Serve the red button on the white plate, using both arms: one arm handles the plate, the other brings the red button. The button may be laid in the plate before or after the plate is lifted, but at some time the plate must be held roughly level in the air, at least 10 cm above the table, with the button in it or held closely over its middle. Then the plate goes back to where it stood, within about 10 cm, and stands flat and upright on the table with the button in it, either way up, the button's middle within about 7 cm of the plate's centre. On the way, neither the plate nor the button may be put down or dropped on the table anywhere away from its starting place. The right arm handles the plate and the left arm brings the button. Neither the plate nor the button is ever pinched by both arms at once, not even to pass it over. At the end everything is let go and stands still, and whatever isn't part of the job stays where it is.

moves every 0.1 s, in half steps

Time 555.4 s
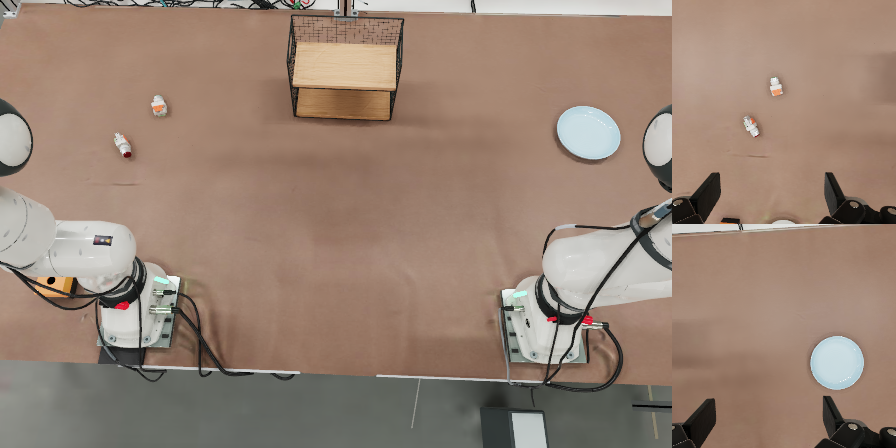C569 R637672452504599510600497491089e631626328 L372668444495600499600505502088e368624330

R508508498500500502460 L498508498500498500477
R516516493500502504460 L494514496500498500477
R538540487500502510460 L486534492500494500477
R555560480502504514463 L478550489502492500492
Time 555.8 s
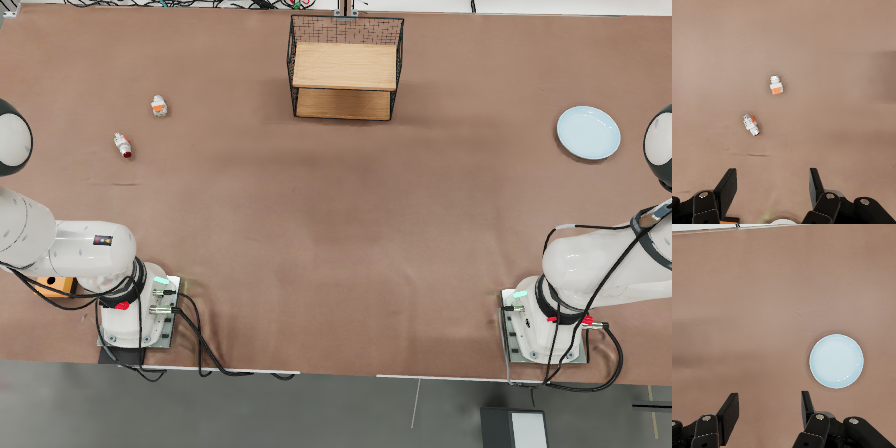C569 R639674452504600509599497490056e631626328 L372670443495600498600505502065e368624330

R579586469505506522479 L467574481502486498500
R593602455505506528487 L459592469504484498500
R602610443507506530500 L451606460504480498500
R602610437507508532500 L448616452506480498500
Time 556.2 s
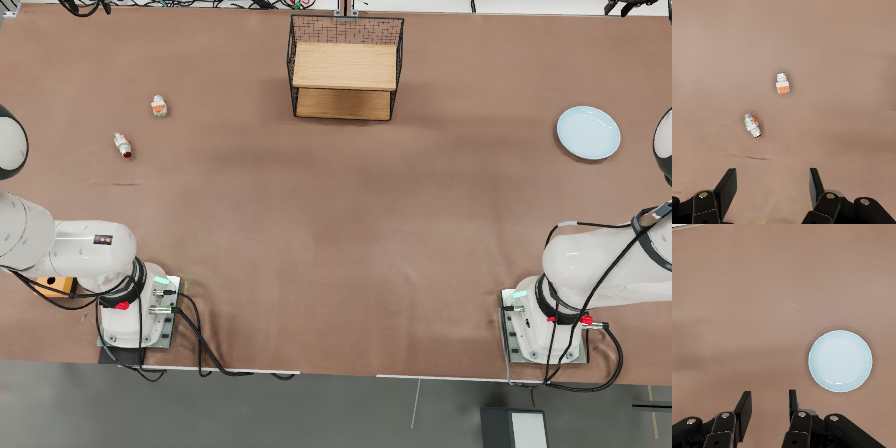C569 R656692449491599508599510486035e635626326 L365685442495600497599505509066e367623326

R598610435509508532500 L448620448506478496500
R594608437509508532500 L450622446506478496500
R594608443509508530500 L452622447506476496500
R594608449509508530500 L454622449506476496500
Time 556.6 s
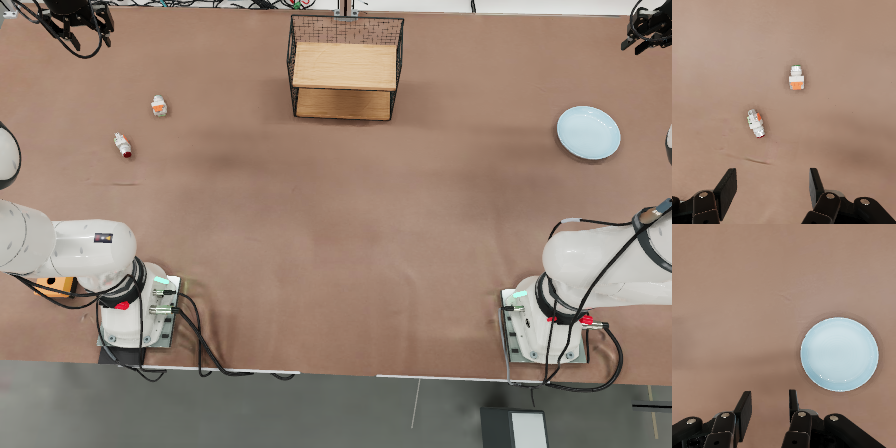C569 R671708441478597510596523482035e638625324 L358702438496600497598505518066e366623321

R597612459509508530500 L454620451506476496500
R601618467509508530500 L454620453506478496500
R607622471507510530500 L454618453506478496500
R609624474507510530500 L455616455506478496500
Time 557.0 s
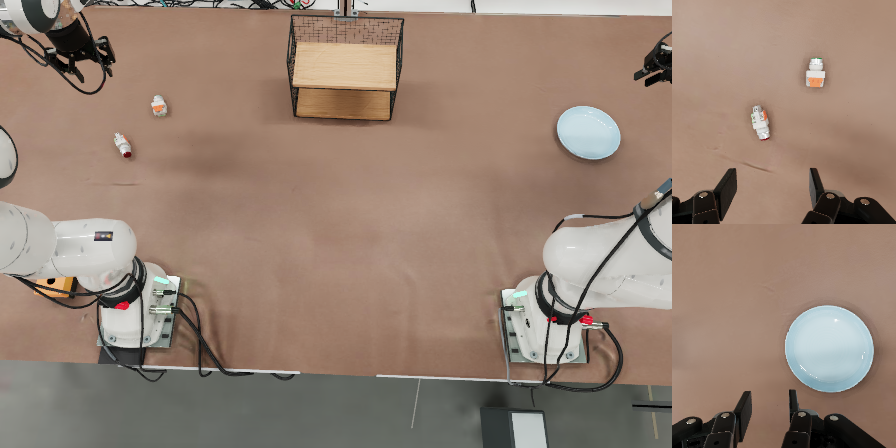C569 R688728431462591515589540477035e645628331 L349725431497600497595504530066e365623320

R611622474507508530500 L455616457506476496500
R613618476505508530500 L453616461506476496500
R613614480505506530500 L455622467506478496500
R616612484505506530500 L459626473504480496500
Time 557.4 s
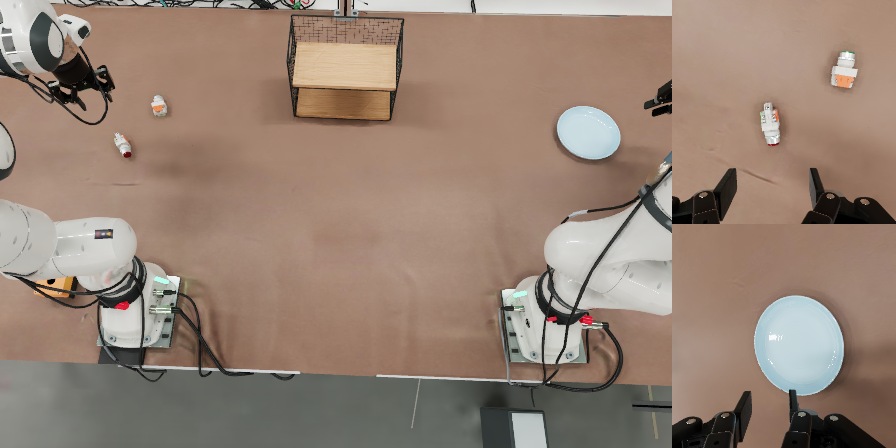C569 R705748424451585519580553473035e657636342 L341743425498600499592502539066e364623322

R602620491507506528500 L469626481502482496500
R586628497507504526500 L478624487502484496500
R552622508505502518500 L486606494502488498500
R523614519504500514500 L492590500502492498500
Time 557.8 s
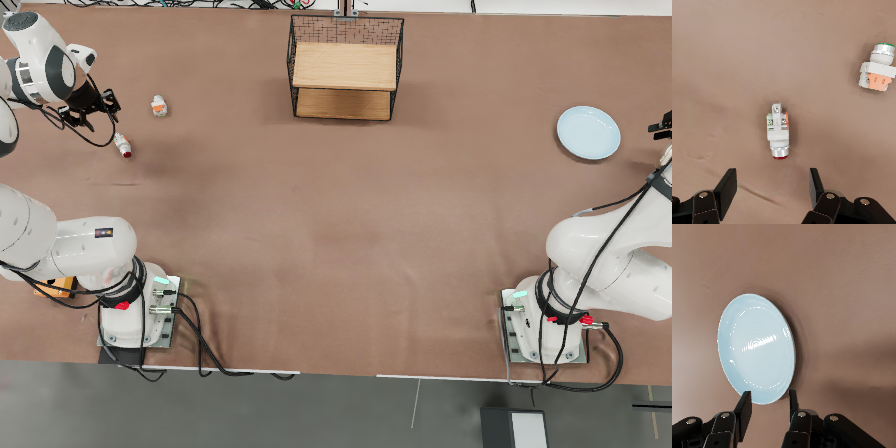C569 R716768420442579521573562470035e670650352 L338762422499600499590501544066e362624331

R501580530506498508500 L496564502502494498500
R493550532506498504500 L498542504
R499518528508500502500 L496520504
R505496522508500500500 L496506504
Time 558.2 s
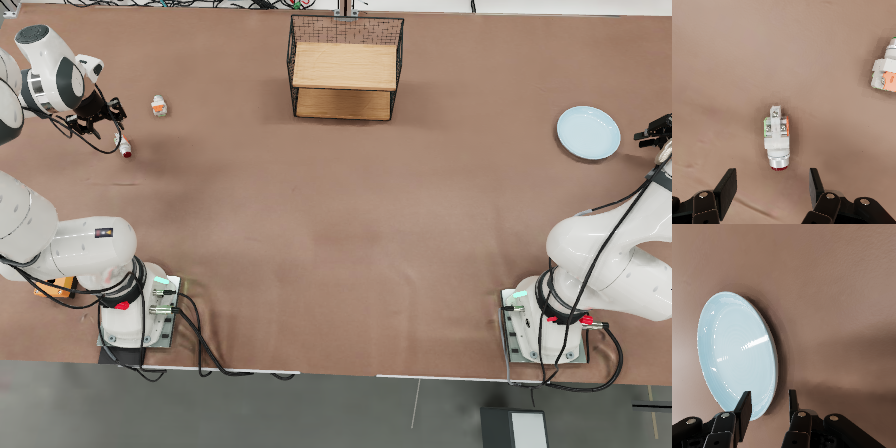C569 R714779422439577520571564471035e674657357 L338769422499600498589501545066e361626337

R509488518508502500500 L498498504
R511488516508502500500 L498496504
R508488514508502500500 L498496504
R506490514506502500500 L496496502
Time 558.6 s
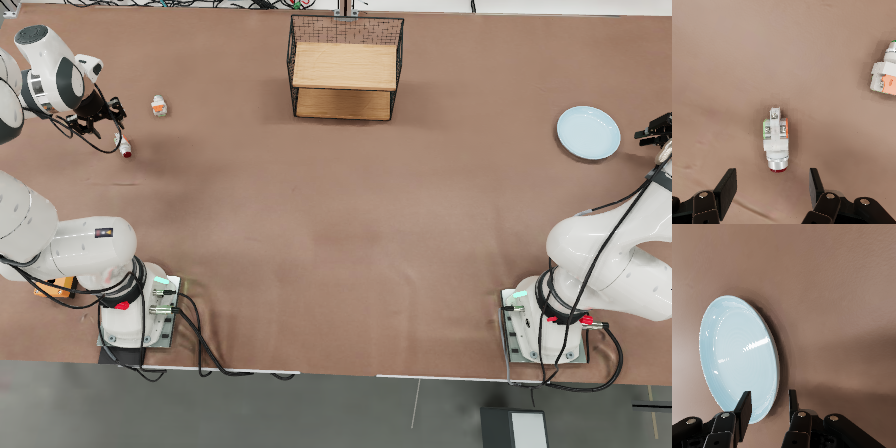C569 R715778422440577521571564471035e674657357 L338769423500600499589501546066e361626337

R506492510
R504494506
R502496504
hold
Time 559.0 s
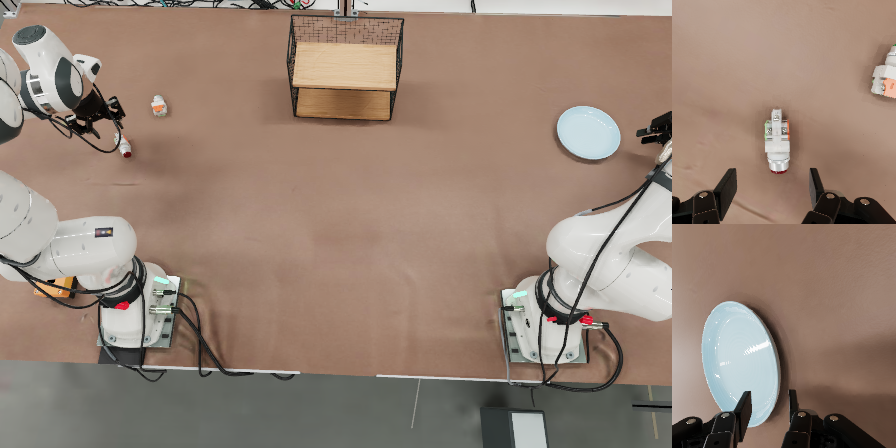C569 R716777424440577523571564472035e674657356 L337769423500600500588500547066e361626337

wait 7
L502500496
L502500496
hold
hold
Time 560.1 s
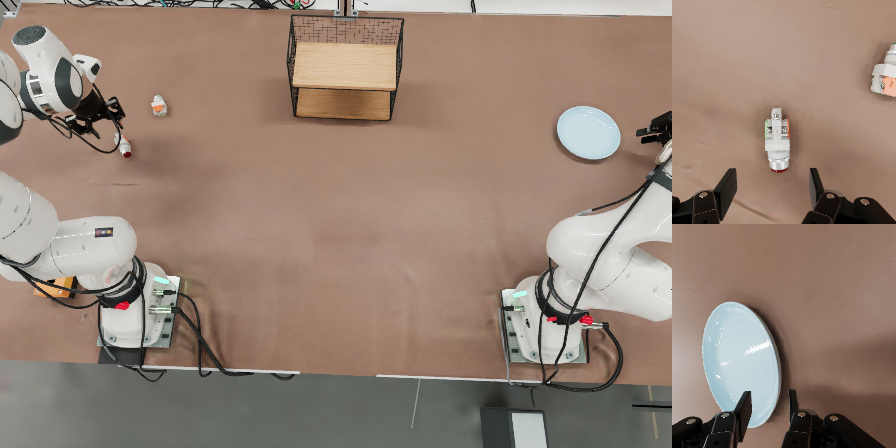C569 R716777424440577523571564472035e674657356 L337769423500600500589500546066e361626337

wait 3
R494506502 L500512502
R490512504 L498522504500496500500
R480528509 L494548508500494500500
R470542513 L490572512500490500500
R464558513 L490594512498490500500
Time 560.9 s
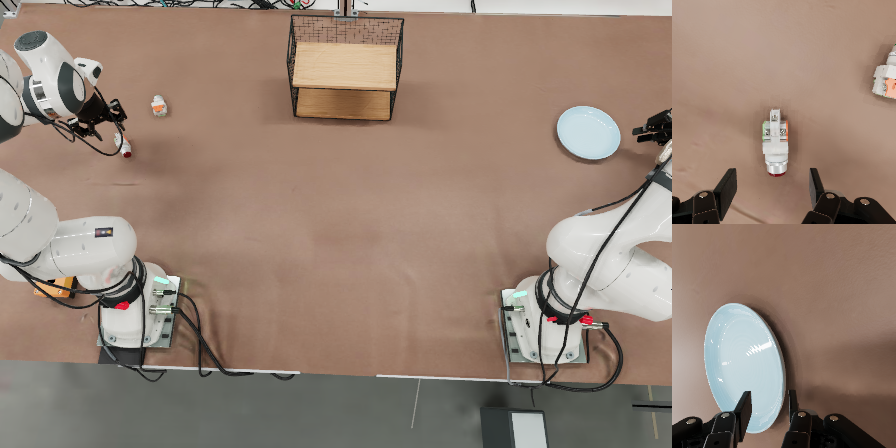C569 R713779426439576523571565473035e674657357 L337772423501600501588499548066e360627339

R458568513 L488606512496492502500
R462564509 L490600512496494502500
R468556507 L492588512
R476542503500500498490 L494568514498496500488
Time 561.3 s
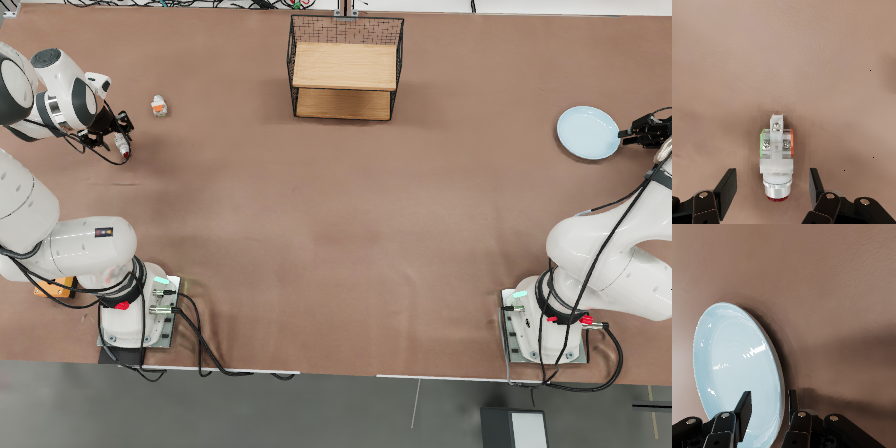C569 R708786428439576523570565472035e674659359 L337785422500600501587500550065e359630349

R482534501500500496490 L495552518498496500488
R490524498500500496485 L495534520498498500483
R494518496500500496494 L495524520498500500494
R494516496500500498495 L497518520
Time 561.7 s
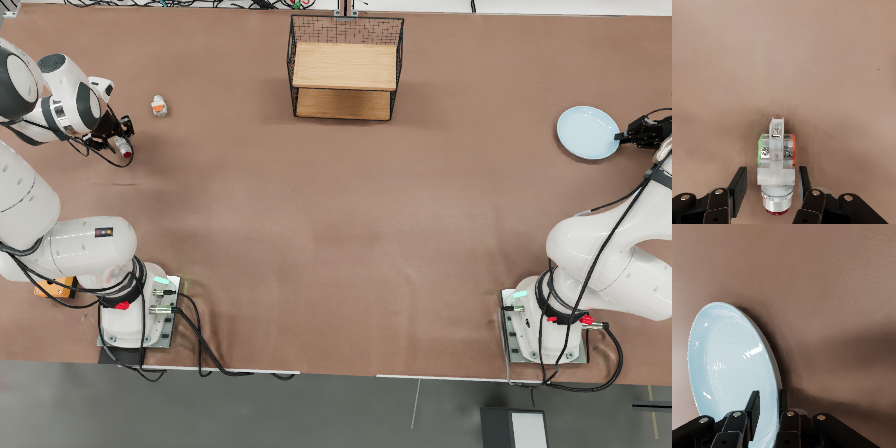C569 R707788428439576523571565472021e674660360 L337788422500600500586500550049e358632353

R496514496 L497516518
R494514496 L497516516
R494514496 L496516514
R496514496 L496516512
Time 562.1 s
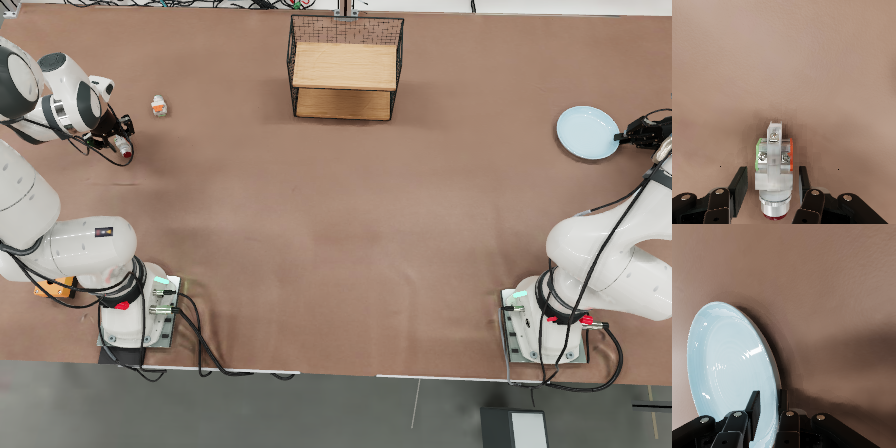C569 R706789428439576523571565472020e674660360 L336789423500600501586500550048e358633354

R496512496 L496514510
R500506496 L498510506
R502502498
R504498498500500498479 L500498498500498500460
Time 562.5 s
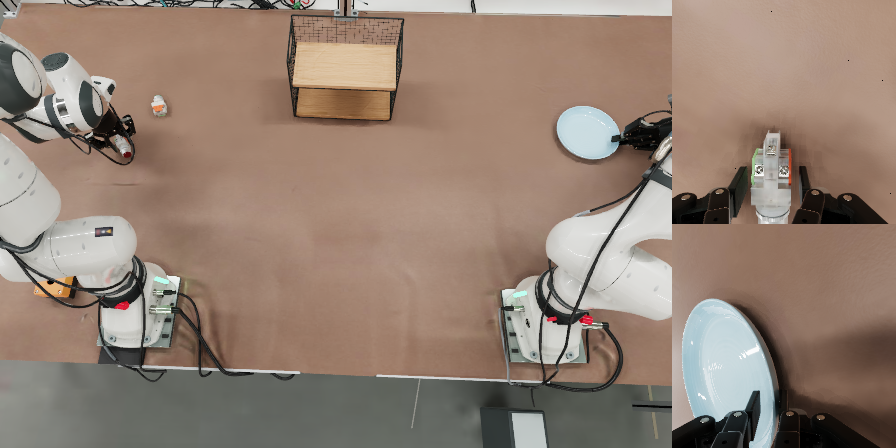C569 R706790428439576523571565472020e673660361 L336791425500600500587500550048e357634357

R504498498500500498479 L502494498500498500460
R502498498500500500480 L502494496500498500460
R500498500500500500493 L502494496500498500467
R500498500500500500493 L502494496500498500468
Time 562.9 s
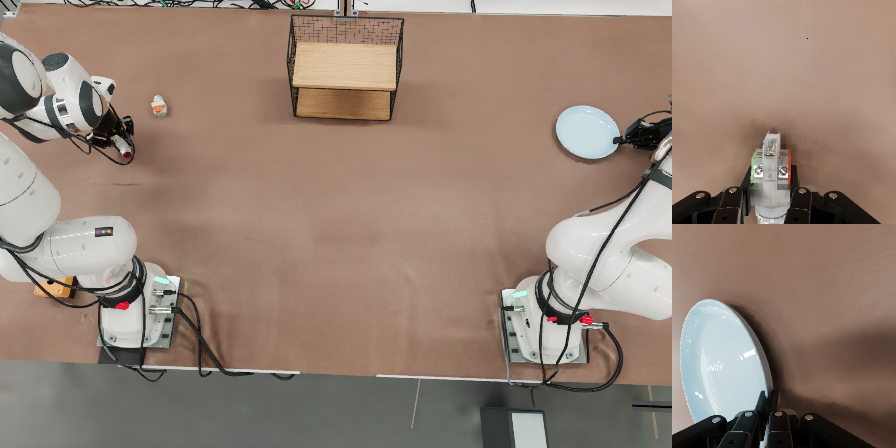C569 R706790428440577523571564472006e673660361 L336791425500600500587500550032e357634357

R500498500500500500493 L502494496500498500468
L502494496
L502494496
L502494496
L502494496
R500488500 L502486496
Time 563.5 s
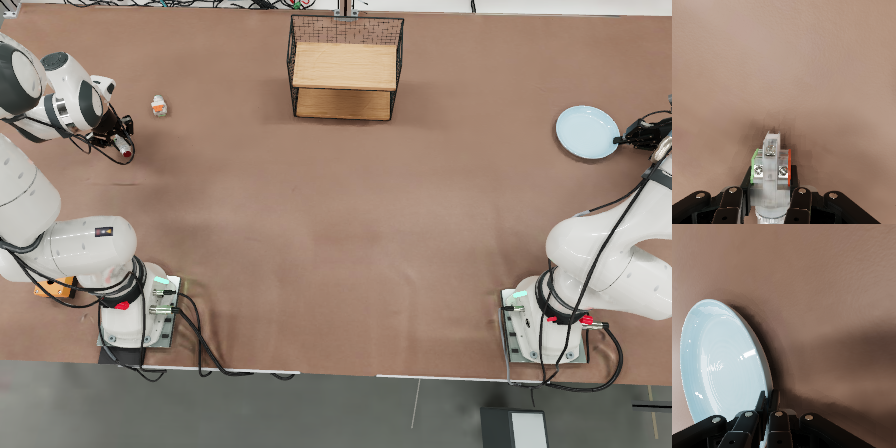C569 R706790428440577523571564472006e673660361 L336791425500600500586500551032e357634356

R498480500 L502478494
R498456500 L504456494
R498430500 L504438492
R490398498 L508412490
